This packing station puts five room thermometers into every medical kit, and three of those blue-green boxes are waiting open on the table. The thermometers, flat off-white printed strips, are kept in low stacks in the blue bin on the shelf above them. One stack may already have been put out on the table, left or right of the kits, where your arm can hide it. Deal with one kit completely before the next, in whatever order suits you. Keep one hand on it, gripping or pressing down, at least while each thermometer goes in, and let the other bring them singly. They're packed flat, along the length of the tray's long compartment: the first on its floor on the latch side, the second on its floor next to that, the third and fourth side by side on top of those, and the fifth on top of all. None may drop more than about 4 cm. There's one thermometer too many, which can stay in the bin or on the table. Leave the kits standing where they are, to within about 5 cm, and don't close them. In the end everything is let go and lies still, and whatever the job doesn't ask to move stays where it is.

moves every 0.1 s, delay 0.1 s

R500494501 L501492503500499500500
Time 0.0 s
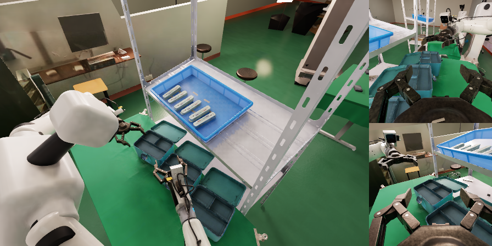C546 R471686370465509593594510534100e470668242 L441679393575518436437489423100e324674423

R499488502498500501500 L501484506500498501500
R496484508494500503500 L505475520501493503500
R493485514491500504500 L508471532501489505500
R490492519489498505474 L511471547501487506485
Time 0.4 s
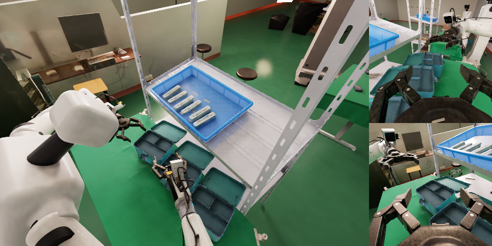C546 R469681373465513593593517533100e473664243 L443672397578520441443485419100e321669425

R489500522487496506474 L514474556501486507485
R488508523486497506460 L516477560502484508475e498466513
R487513521486498506473 L516478561503484509483e501467512
R487519517485499506461 L515480561504483509476
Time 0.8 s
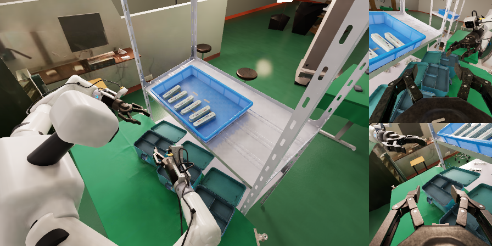C546 R465681381460527587589534530061e480657251 L449664418585531458463478410077e320658429

R488521515485500506473 L517479561504483508483
R489523513485500505464 L516484558504483509478
R489524512485501505476 L517484556503483509486
R490525511485502505480 L518485553504483509492
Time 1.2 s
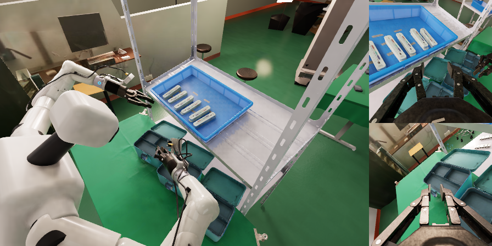C546 R461689387457542580585549519015e486653261 L455659443587545482492476403050e325647434

R489526510485502504492 L519487552504482509500
R490527510485503504500 L519489550504482508500
R490528509485502505500 L518492548505482508500
R491528508485501506500 L518497547505482508500
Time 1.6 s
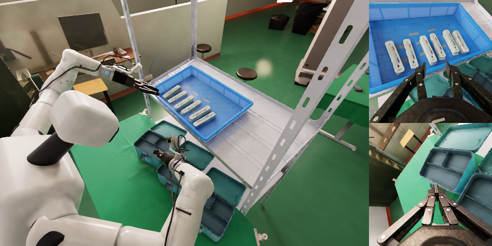C546 R457700391457556571581559502000e489649273 L461657466581558508524479405045e337637438

R490528508485501507500 L520499546505481507500
R490527507485501507500 L519507545505481506500
R490528507485501507500 L519513542507482506500
R492525506488500506500 L516520534506484505500
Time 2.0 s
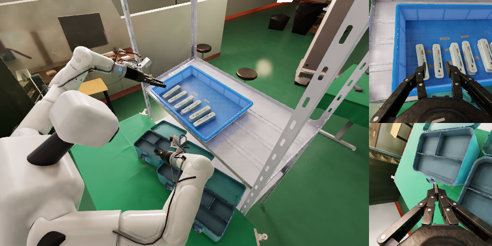C546 R454711395452565558574566486000e489647289 L467659487569564534553488416045e352630438

R492524504490500505500 L515523523505488504500
R495518503494500503500 L510523511503494502500
R497512502497500501500 L507518502
R499506500 L502510501
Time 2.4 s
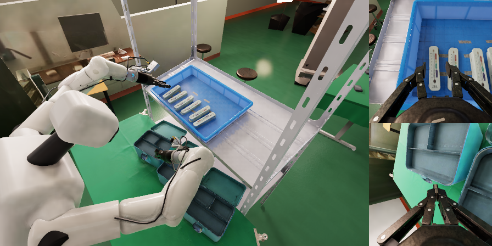C546 R452719397448569551569569478000e487647302 L472667496560564548565495425045e362632437

R499503499 L500504501
hold
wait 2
R500504500 L501504502
R500506500 L502507504
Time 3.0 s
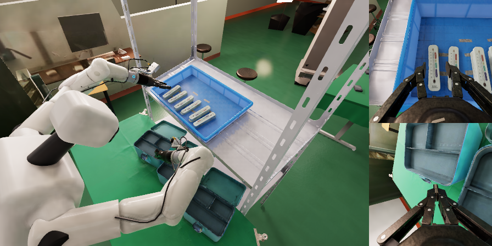C546 R452720397448569550569568477000e486647302 L472668496560564548565495424045e362633437

R500506500 L504512506500499501500
R500506501 L507515507
R500507501 L510517505
R499507500 L509518505
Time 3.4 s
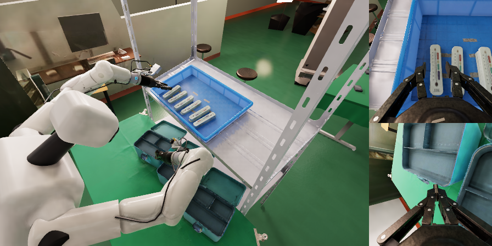C546 R452722397448569550569568477000e486648303 L474673499559564549566495425045e364635437

R499505500 L507516504
R499504500e501495500 L506514503
R500504501e501494501 L504510501
R502502501 L503508500
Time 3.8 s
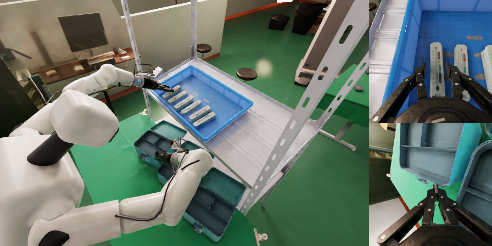C546 R451725396448569550569568477000e486648303 L476678502559564549566495425045e365638436

L503504500
R499501501 L502503499
L501501499
hold
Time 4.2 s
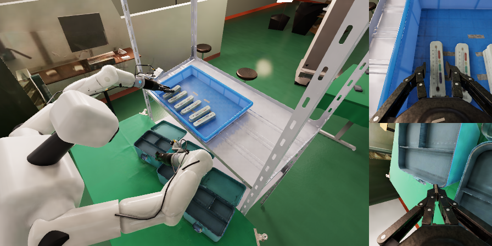C546 R452725397449569550569568477000e486648303 L477680502559564549566495425045e365639436

L501500499500500500476
L501500499500500500476
L501500498500500500484
L501501499500500500491
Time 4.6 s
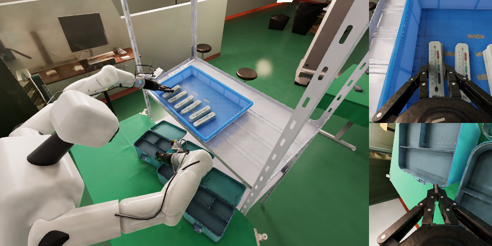C546 R452725397448569550569568477000e486648303 L477680502559564549566495425030e365639436

L500501500500500500491
L500500500500500500491
L499492499500501500490
L498483498500502500490
L499467492500507501490
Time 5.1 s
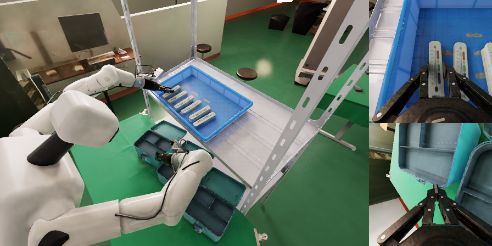C546 R452725397448569550569568477000e486648303 L477679501560565548565496424030e365638436

L499458485500511502490
L490460468499514501490
L480471453499516502490
L470484451499517503490
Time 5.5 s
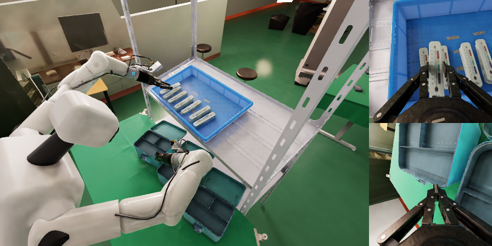C546 R452725397448569550569568477000e486648303 L476667492564567538552498415030e363630437

L467490451500517504490
Re501494500 L466500452499517504490
Re501494500 L468505451498518504490
R503500499 L469515453497517505490
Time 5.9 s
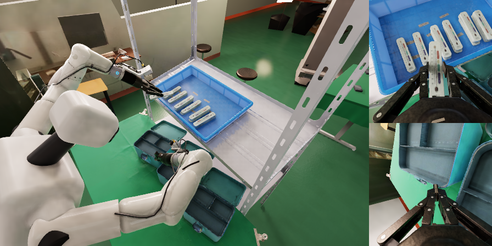C546 R451725397448569550569569478000e486647303 L463664467568572516523501403030e349628438

R503500499 L473520453497518504490e474500499
R501501499 L476529454497519504490e475504499
R501502499 L478531459497517503490
R501502499 L481538460497517504490
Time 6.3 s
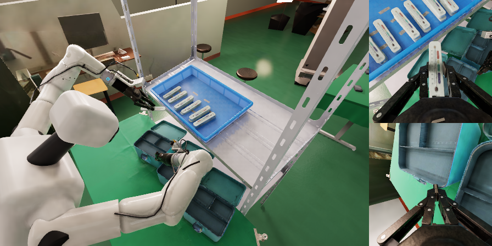C546 R452725397448569550569568477000e486647303 L453674447564576495494499400030e340630438

R501503499 L482545459498518504490
R501503499 L485548461498517503490e491515499
R501503499 L486550463499516503490e493514499
R501503499 L488551466500515503490
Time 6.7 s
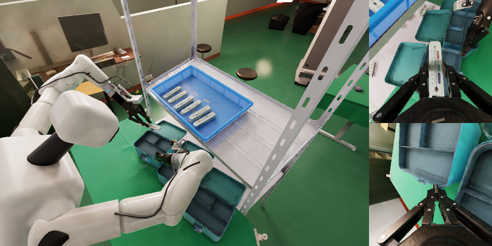C546 R452725397448569551569569478000e486647303 L447690432558579479470497405030e337636438

R501503499 L489553467500516503490
R501503499 L491550472500513503490
R501503499 L495543478501509502490
R501503499 L498530488501506501490
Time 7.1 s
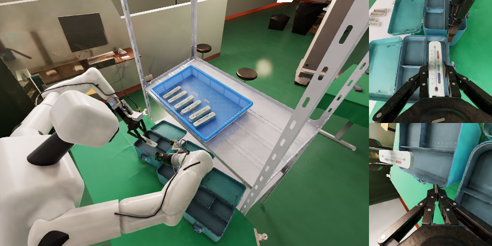C546 R452725397448569551569569478000e486647303 L443713418548582468449497414030e338644437

R501503499 L498520494
R501503499 L501509499
R501503499e501495501 L500503499
R501503499e501495501
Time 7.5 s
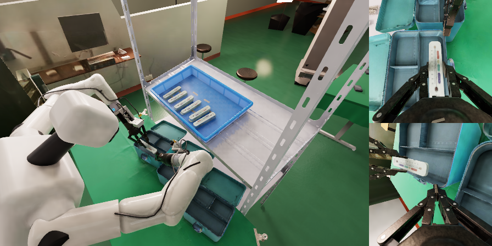C546 R452725397448569551569569478000e486647303 L442720416546582467446497416030e339647437

R502503499
R502503499
R502503498
R502503498
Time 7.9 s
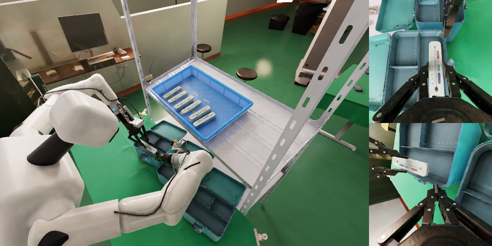C546 R452725397448569551569569478000e486646303 L442720416546582467446497416030e339647437

R502503499
R502502499
R502502499
R502503499
R502503499
R502502499
R502503499 L499501499
R502504499 L498503497
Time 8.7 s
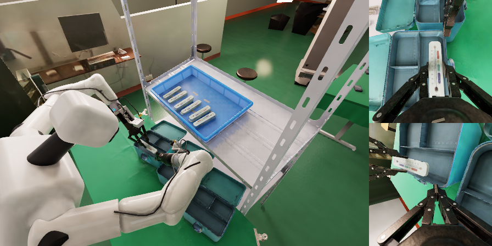C546 R452725397448569551569569478000e486646303 L442720416547582467446497416030e338647437

R502504499 L496506496
R502504499 L495507496
R502504499 L496508497
R502504499 L498509499
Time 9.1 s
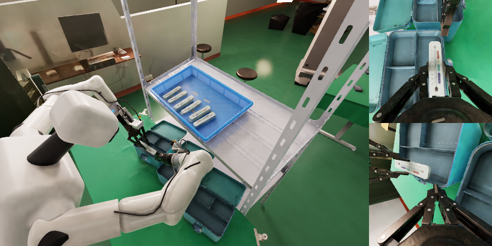C546 R452725397448569551569569478000e486646303 L442721414547582467445497416030e337648437

R502504499 L498507500
R502504499 L498505500
R502504499 L499503501501500501515
R502504499 L499503501501500501515
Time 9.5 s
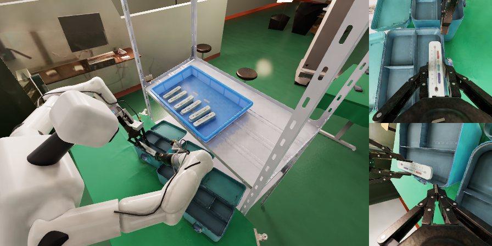C546 R452725397448569551569569478000e486646303 L441723414547582467446497416030e337649436

R502504499 L500501499500501500511
R502504499
R502504499 L499501499
R502504499 L498501498
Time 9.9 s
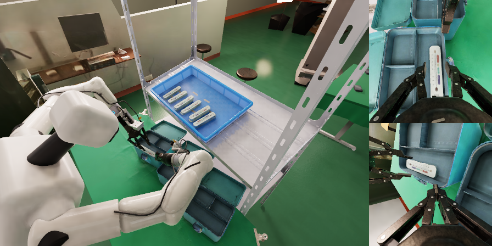C546 R452725397448569551569569478000e486646303 L441723414546582468445498416044e337649437

R502504499
R502504499 L500492503499499500500
R502504499 L502484507499498500500
R502504499 L508470520499492498500
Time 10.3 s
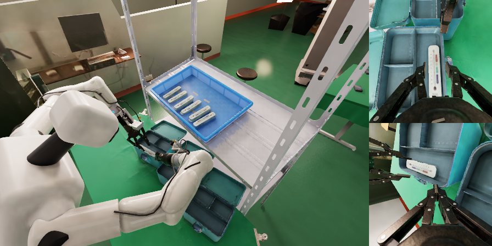C546 R452725397448569551569569478000e486646303 L441723414546582467446497416044e337648437

R502504499 L511462528498488497500
R502504499 L512455539499484496500
R502504499 L513452545499482497500
R502504499 L514451548500481496500
